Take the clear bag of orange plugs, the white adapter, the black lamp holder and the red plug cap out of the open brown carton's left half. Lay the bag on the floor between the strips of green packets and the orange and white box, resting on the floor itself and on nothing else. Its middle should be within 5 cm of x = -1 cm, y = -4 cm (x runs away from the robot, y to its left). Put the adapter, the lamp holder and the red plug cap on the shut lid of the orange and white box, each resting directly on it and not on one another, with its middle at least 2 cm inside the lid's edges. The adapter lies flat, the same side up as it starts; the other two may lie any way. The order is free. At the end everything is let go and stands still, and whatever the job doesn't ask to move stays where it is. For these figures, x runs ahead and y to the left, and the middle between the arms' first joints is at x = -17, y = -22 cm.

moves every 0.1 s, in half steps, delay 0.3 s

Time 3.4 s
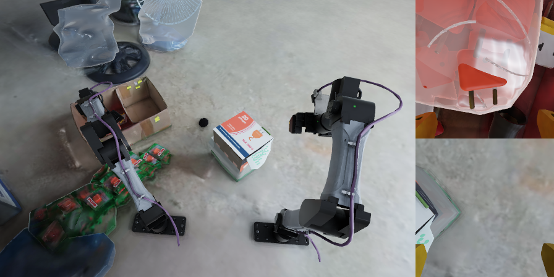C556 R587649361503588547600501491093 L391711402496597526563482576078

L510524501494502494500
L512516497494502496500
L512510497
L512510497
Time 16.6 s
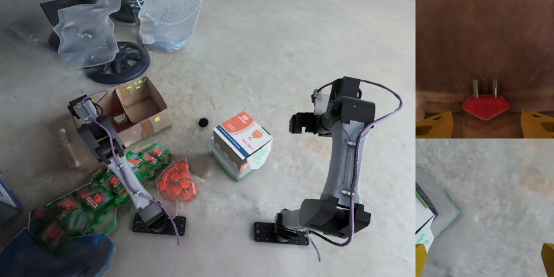C556 R587649361503588546600501491093 L387717383508599487585500553052

hold
L500496498
L500496498
L500496498
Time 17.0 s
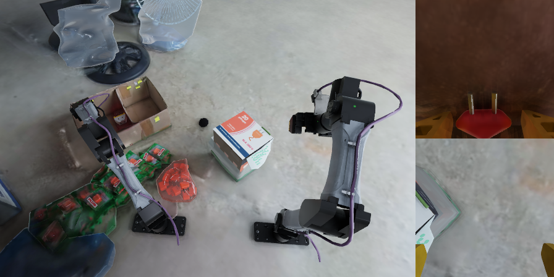C556 R587649361503588546600501491093 L388721383510598484585499552052

L500496498
L500496498
L500496498
L500496498
L500496498
L500496498
L500496500
L500496500
L500496500
L500496498
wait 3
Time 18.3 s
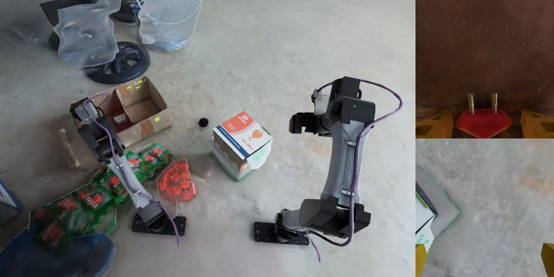C556 R587649361503588546600501491093 L388721383511598485585499553052

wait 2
L500498498498500500495
L500498500498500500495
L500498500498500502493
L500502498498500500493
L502506496498500500493
L502504498498500500493
L502506498498500500493
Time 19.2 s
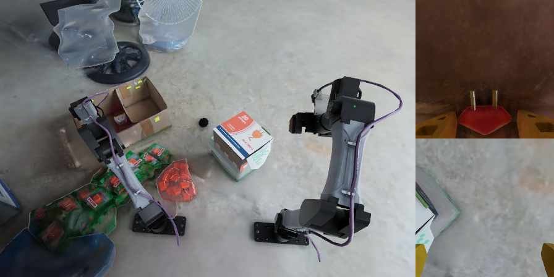C556 R587649361503588546600501491093 L388720383511598485585499553044

L502504498498500500495
L502504496498500500506
L502504498
L502504498
